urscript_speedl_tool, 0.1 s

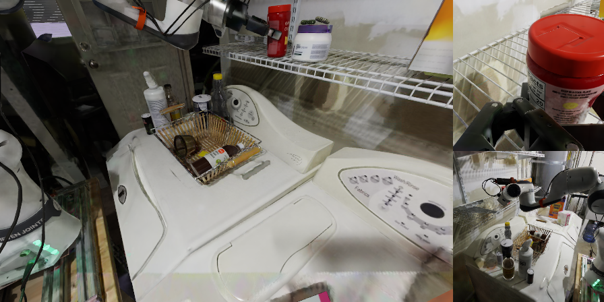R 159 65 676, 91 37 -19, -22 2 -98, 65. Camera 437, -3 60 80, 100 4 0

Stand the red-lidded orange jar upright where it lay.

speedl(in_tool([0.006, -0.022, -0.004, 0.00, 0.00, 0.00]), a=5)
rq_move(166)
